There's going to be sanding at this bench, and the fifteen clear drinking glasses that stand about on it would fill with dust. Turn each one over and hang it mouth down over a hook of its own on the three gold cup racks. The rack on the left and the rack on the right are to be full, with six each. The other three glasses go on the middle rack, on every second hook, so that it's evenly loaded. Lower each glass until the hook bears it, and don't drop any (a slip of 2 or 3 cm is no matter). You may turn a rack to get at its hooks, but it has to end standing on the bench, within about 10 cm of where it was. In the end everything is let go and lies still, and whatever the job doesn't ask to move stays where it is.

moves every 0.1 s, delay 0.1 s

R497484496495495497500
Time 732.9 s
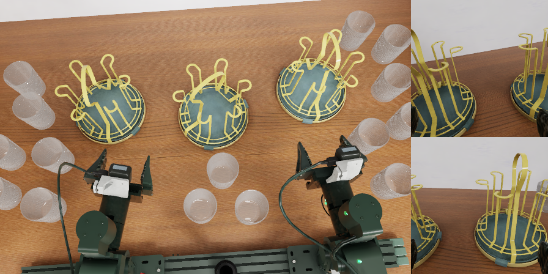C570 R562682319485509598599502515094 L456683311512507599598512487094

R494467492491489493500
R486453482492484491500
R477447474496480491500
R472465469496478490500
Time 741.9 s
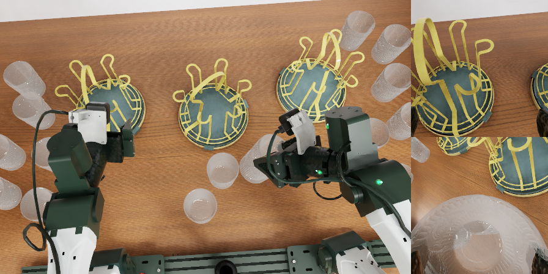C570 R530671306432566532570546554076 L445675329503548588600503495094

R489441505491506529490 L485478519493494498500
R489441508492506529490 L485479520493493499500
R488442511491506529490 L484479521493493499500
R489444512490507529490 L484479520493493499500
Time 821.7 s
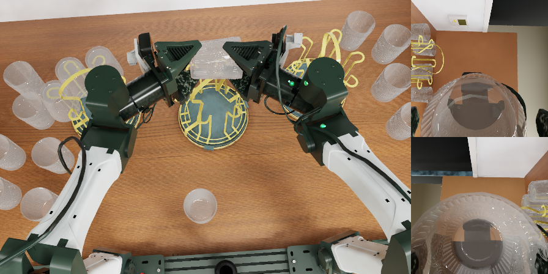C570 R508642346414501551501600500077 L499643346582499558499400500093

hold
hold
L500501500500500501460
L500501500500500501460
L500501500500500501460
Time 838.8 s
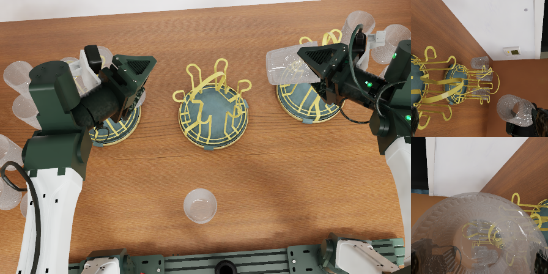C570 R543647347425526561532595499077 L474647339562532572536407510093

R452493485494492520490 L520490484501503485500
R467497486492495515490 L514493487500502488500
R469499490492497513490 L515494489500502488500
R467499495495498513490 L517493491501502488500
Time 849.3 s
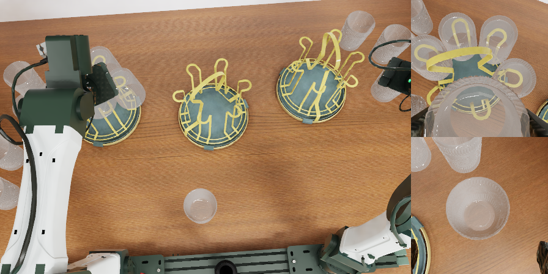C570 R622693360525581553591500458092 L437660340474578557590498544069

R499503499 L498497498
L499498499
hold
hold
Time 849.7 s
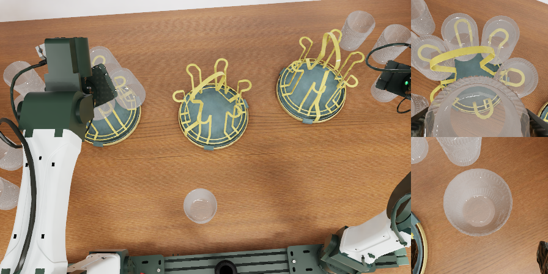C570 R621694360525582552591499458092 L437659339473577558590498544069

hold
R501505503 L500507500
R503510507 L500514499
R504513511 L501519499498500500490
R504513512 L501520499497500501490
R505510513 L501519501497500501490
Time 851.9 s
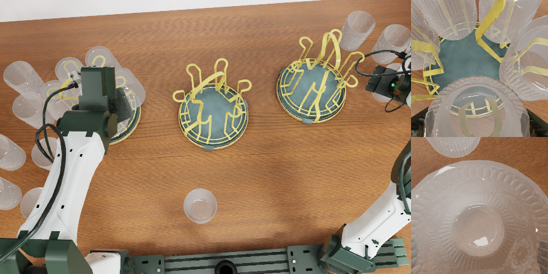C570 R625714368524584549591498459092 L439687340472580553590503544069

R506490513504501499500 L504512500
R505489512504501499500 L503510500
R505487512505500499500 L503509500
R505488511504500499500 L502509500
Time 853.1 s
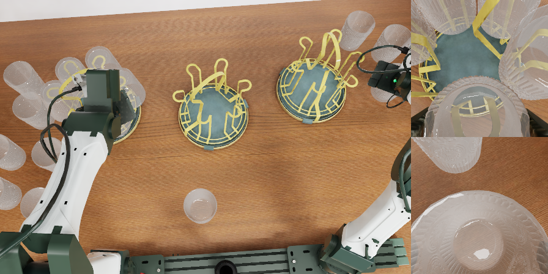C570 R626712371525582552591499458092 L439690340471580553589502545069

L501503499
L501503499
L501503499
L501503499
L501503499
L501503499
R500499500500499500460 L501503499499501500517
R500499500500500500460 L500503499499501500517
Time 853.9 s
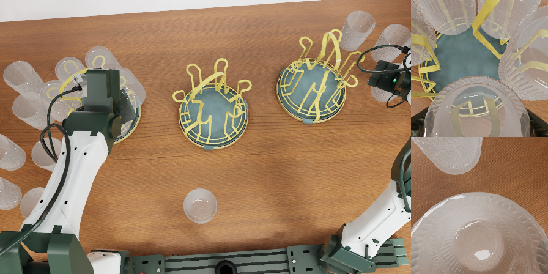C570 R626712371525582552591499458085 L439690341471580552589503545069

R500499500500500500460 L500503499499501500515
R500499500500499500460 L500498499
R500499500500499500460 L500496499
L500496499
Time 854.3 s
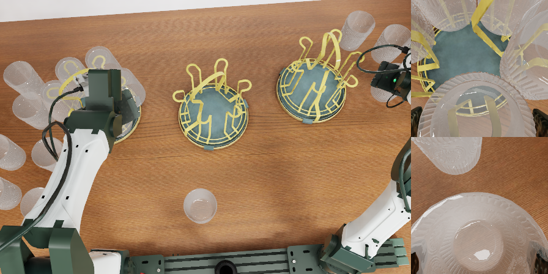C570 R626712371525582552591499458077 L439692340471581551589504545084

R500485500 L502483496
R500471500 L504470493503499500500
R499449501502500502490 L506453493506500497500
R499429504505499503490 L507438498510500495500
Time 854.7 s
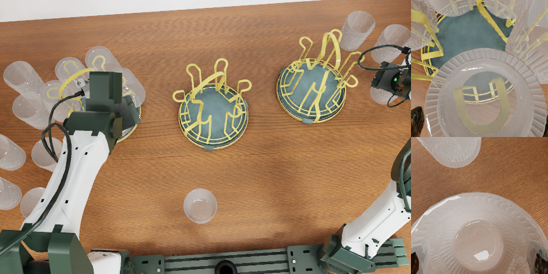C570 R625711369523585547591499458077 L440691336472584546590506543084

R496410507510497507490 L507437500512500489500
R498423509513498505490 L505455504511500490500
R495423507514497508490 L506461503510501486500
R492435499509498511490 L505467502508501484500
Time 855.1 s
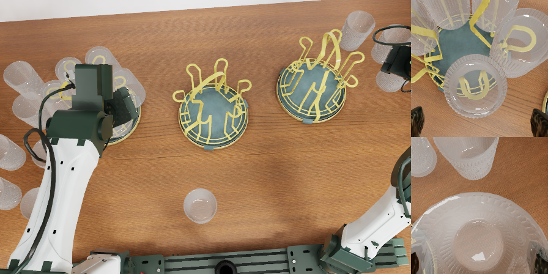C570 R623693371516586549592506461077 L443677334479583552591497541084

R490436497508497513490 L507463503509501483500
R488435500511497513490 L510462504510502483500
R491450501510498510490 L508470504508501487500
R486455499509498511490 L509472503508501487500
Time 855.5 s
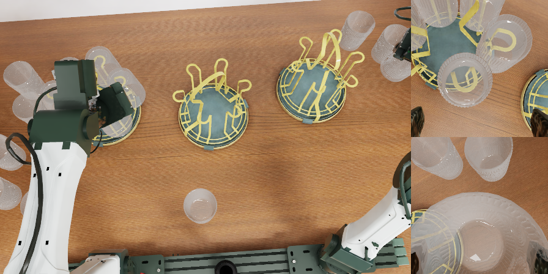C570 R619678370503586551591518463077 L445671334492583555590483539084

R481455495508497513490 L511473502508501486500
R477449494508497515490 L512469502508501485500
R483458497509498512490 L509471502508500488500
R479462497509497513490 L510472502508500487500
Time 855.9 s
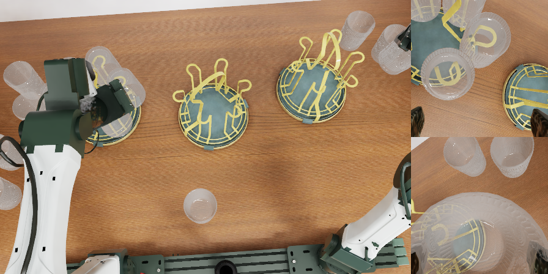C570 R613667369492584554589530466077 L448668334503582557589471536084

R472465492507497515490 L511473501508501486500
R467459490508496517490 L512471501508501484500
R462457490509496518490 L514470501509501483500
R456456488510495519490 L515469501509501483500
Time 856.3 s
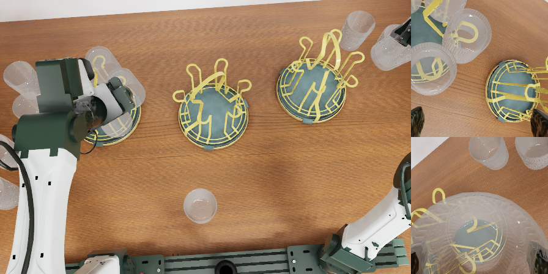C570 R607662367479581554585543468077 L452665334514579559585459534084

R455456487510495518490 L515470501509501483500
R449460486510495519490 L515471502509502483500
R445469483508494521490 L515472501509502482500
R449477484506494522490 L515475500508502483500
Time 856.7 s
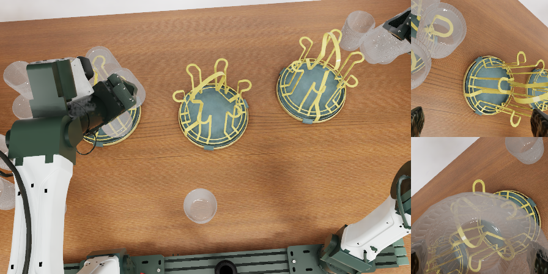C570 R594651364465572560577559475077 L457660334529572564577443529084

R449481484505494523490 L516478498506502483500
R449483483504494523490 L516481497505502482500
R449483482504494522490 L515483497505502483500
R448482481504493522490 L515482497505502483500
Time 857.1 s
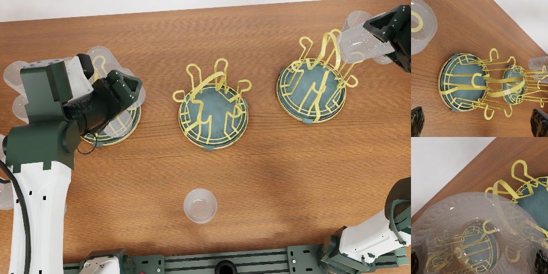C570 R581649362450562561567572481077 L462655334541563566568431523084

R447483480504493523490 L516482497505502482500
R449486479503493523490 L515482497504502483500
R448488477501493523490 L515483496503502483500
R448489476500493524490 L516483496504503483500
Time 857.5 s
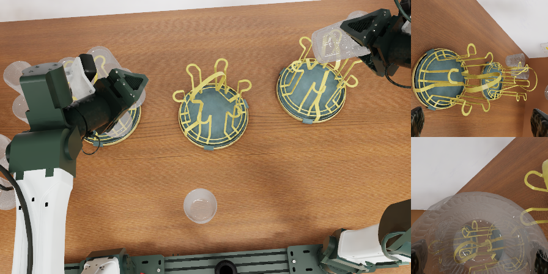C570 R568646360440550562556582489077 L466653334550554568559422519084

R449490476499493523490 L517483496504503482500
R449492475498493523490 L518483495503503482500
R450494475497493523490 L518484495502503483500
R450497474495493523490 L519484494502504483500
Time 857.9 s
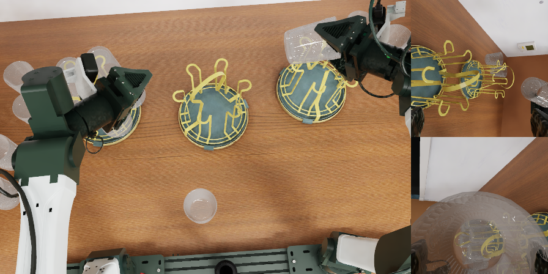C570 R551643356428532561540592499077 L471649335559541570545412513084

R465499477493495518490 L515487494501504487500
R467501479492495516490 L515488495500504487500
R465500482495496515490 L517486497502504486500
R458501480496495516490 L520485496502504484500
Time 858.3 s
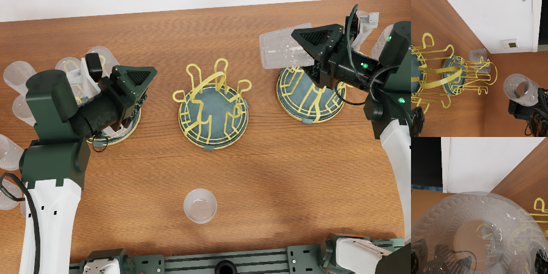C570 R540642352421521557526596501077 L475647335564532569536407510084

R471503483494497512490 L515489494500503487500
R473505487493499512490 L515490496499503487500
R470503490496500512490 L517489499501503487500
R462503489496499512490 L520489500501504485500
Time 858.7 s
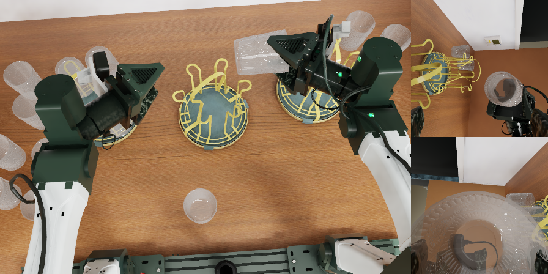C570 R526641348415508552512599504077 L480643336570520569524403503084

R475505492494501509490 L514494499498503488500
R476506499494503507490 L515497502497503488500
R473507504496504506490 L518497507499503487500
R466508505496503505490 L520500510499503486500
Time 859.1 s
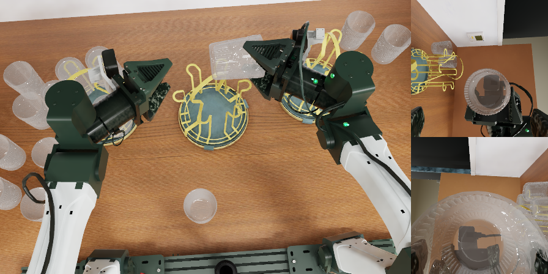C570 R516639345413502549504600504077 L485640336574509567514401498084

R476512507495504503490 L514505510495501489500
R491509508496505502490 L513507513493500492500
R502502507499505502490 L513504515496498494500
R504500505500504501490 L514502517498498496500
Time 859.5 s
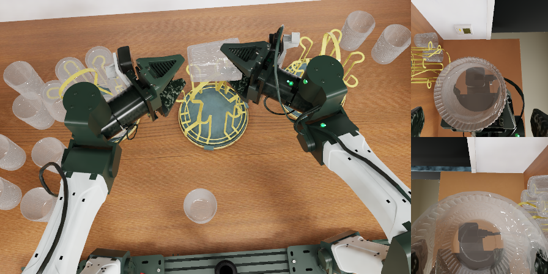C570 R507642345413501549502600500077 L491642339577502563504400499084

R503502503500503501490 L511501516498497497500
R502502503 L508498515500497497500
R502502502 L507492513502497497500
R501504501 L506491512501498498500
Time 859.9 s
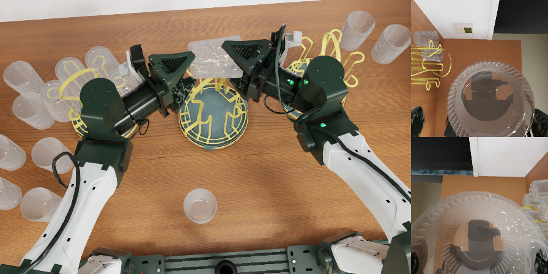C570 R508641347414500551501600501077 L496644342577502564502400501084

R501504500 L506492511
R500503499 L507492511501498498500
R500502499 L507492511502498498500
L505491510502498498500
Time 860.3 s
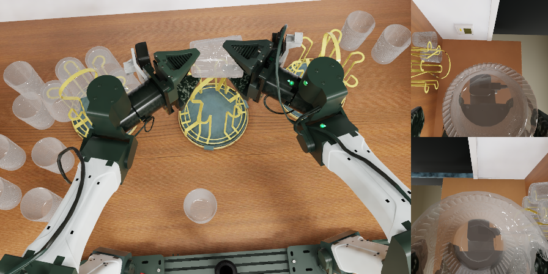C570 R508642347415501552501600500077 L498645344577502564501400502084

L502491509502498498500
L501490507
L500490506
L500490506
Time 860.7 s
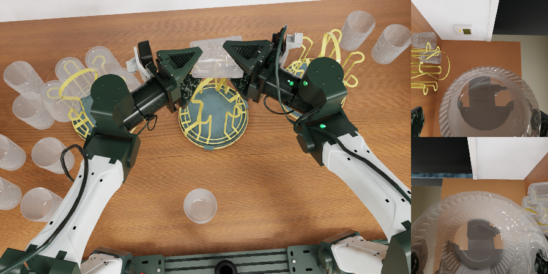C570 R508642347415501552501600500077 L499645345577502564501400501084

L500490506
L500491505
L500493503
L500495501
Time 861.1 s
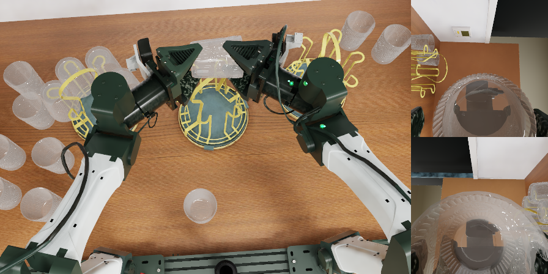C570 R508642347415500552501600500077 L499644346576501565500400501084

L500498500
hold
hold
L500499500500501500460
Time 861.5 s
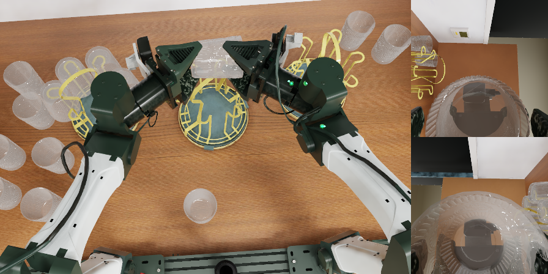C570 R508642347415500552501600500077 L499643346576500565500400500084

L500499500500501500460
L500500500500500500460
L500500500500500500460
L500500500500500500460
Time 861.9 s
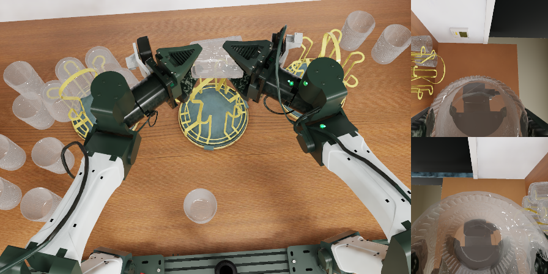C570 R508642347415500552501600500077 L499643346576500565500400500068

hold
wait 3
R500500500500500500517
R500500500500500500517
R500500500500500500514
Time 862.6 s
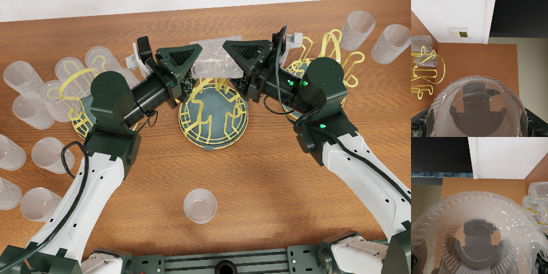C570 R508642347415500552501600501085 L499643346576500565500400501068

L499497499
L499496498
L499496498
R513501499 L487496495
R527502499 L476496492
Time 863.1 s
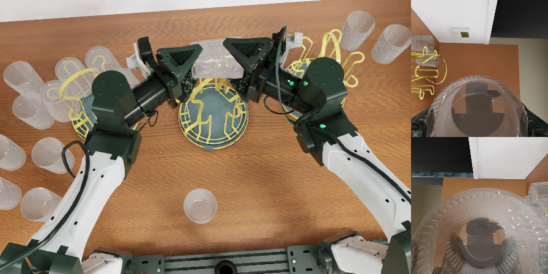C570 R508642347414500552501600501092 L499644347576501565500400501068

R538504500500500496500 L474492489502502505490
R542507501501500492500 L477489486503504511490
R538507500502499490500 L485485486506506514490
R537503502505498489500 L492470487513507515490
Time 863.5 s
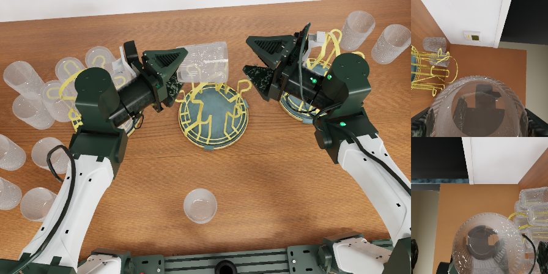C570 R522645349416507554506600496092 L490647345575512565507401510068

R537498504508498488500 L496464488515507515490
R539492506511498487500 L498464488515507516490
R525489503511497490500 L498472491514505512490
R525492505511497488500 L500475491513505512490
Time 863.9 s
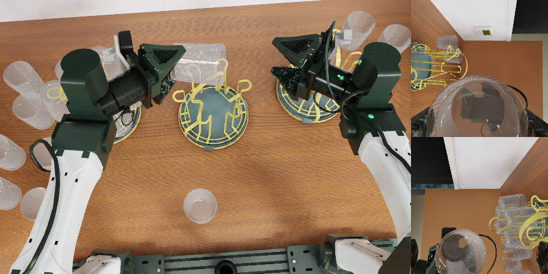C570 R534647351418515555515599495092 L490641344576519562520402506068

R529498508509498486500 L502478490511505513490
R539500514509500484500 L504477490511505514490
R528499512510499487500 L502479494512503511490
R528499512511499486500 L505484494510503512490
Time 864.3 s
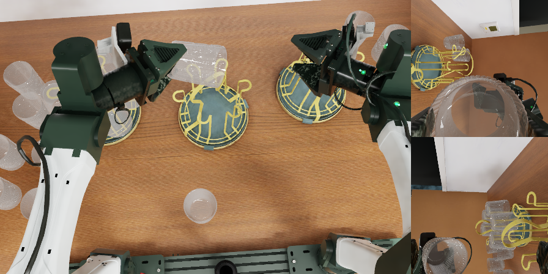C570 R544648353421523556526596496092 L489636342575526560532405500068

R531501512509499485500 L507490492508503513490
R540503516509500483500 L509489491509504515490
R542504518511500481500 L510490492509504516490
R543504518511499479500 L509493493509504517490
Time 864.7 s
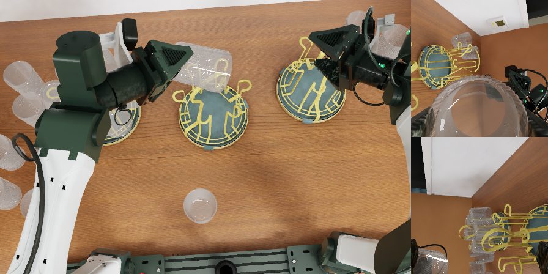C570 R555650356425533558538592497092 L492634338573533559544410497068

R541504517511500480500 L509496495508504517490
R543506519511500478500 L508500497508503517490
R544509518509501478500 L508502497508503518490
R542510518508501479500 L507503497507503517490
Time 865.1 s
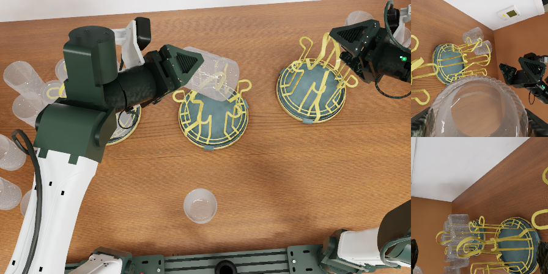C570 R568651360432541561553585502092 L495633335569543558558419491068

R543511517507502479500 L507504498507503517490
R544512517506502479500 L506505498506503517490
R542512515505502480500 L506506498506503516490
R544514515504502480500 L505507499506503517490
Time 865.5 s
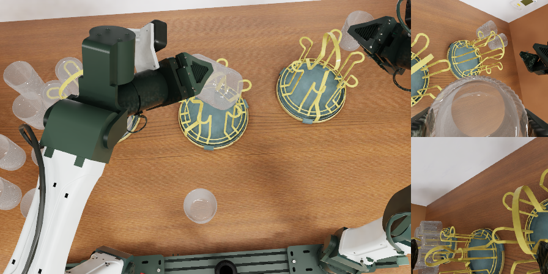C570 R582655365444550566570571505092 L498635332563553557571431486068

R545515515503502479500 L504509499506503517490
R544515515503503480500 L504509499506503517490
R544518514502503480500 L503511500505502517490
R545519514502503481500 L502512501505502517490
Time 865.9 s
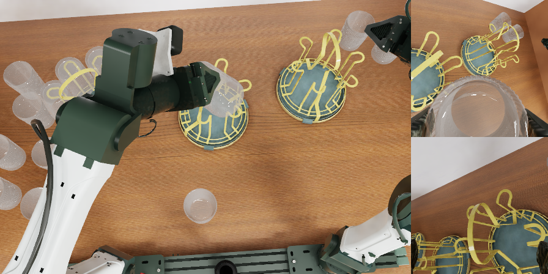C570 R594659369456557569582557505092 L500638330555561556581444481068

R545518515502503481500 L501512502505502517490
R545521515502503481500 L500513502505502517490
R545522515502503481500 L499513502505502517490
R546524514502503481500 L499513502505502517490
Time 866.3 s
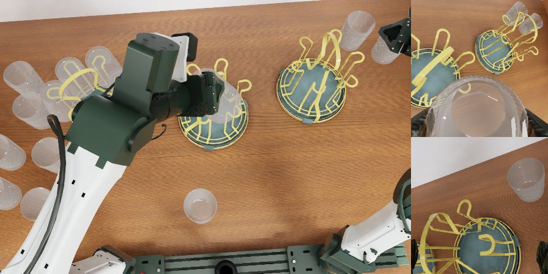C570 R605664373467562571590544504092 L501642330547567557587457478068

R544528513502503481500 L498514503505502518490
R542532512501503482500 L497515504505502518490
R539538510499503483500 L497515504505502518490
R527538504496503490500 L496511504504501514490
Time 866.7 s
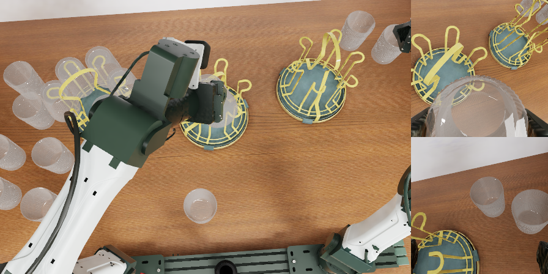C570 R619668379483561578597523503092 L501646329537572558593474474068

R523547502495503491500 L496514503503502514490
R523550504496503490500 L496518503502502516490
R523554504496503490500 L497521502502502517490
R518549500494503493500 L497520502501501514490
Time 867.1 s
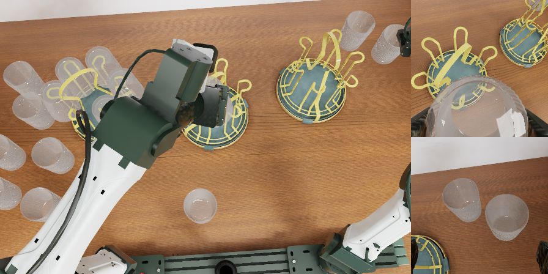C570 R625678383492560579599511502092 L501649330530574560595486471068

R514545500494503495500 L495521502501501513490
R511538503495502495500 L494523502500501512490
R508537504496502495500 L496525501500501511490
R505538503495502497500 L497523502500501510490
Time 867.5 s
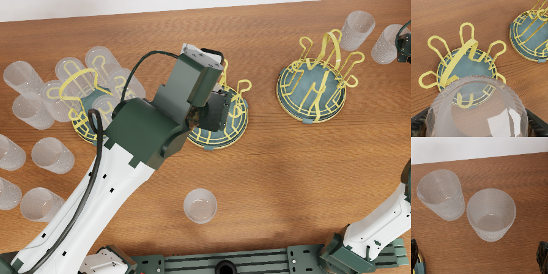C570 R628684384497561579600505499092 L501651330525576560595493470068

R504536501495502498500 L497520502500500509490
R502533501495501498500 L497518502500500508490
R500530501495501498500 L497517502500500507490
R499530501495500499500 L497518502500501507490
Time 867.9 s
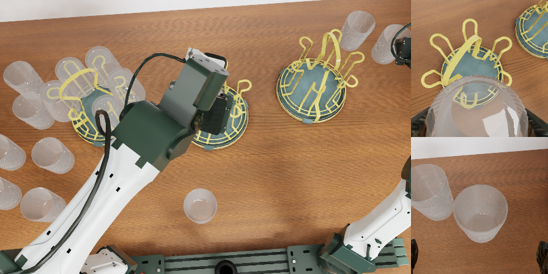C570 R631689385501561579600502497092 L501654330521576561595498469068

R498530502495500499500 L497517502499501507490
R498530502495500499500 L497517501499501507490
R497528500495500500500 L498515500499500506490
R496525499495500500500 L498514500499500505490
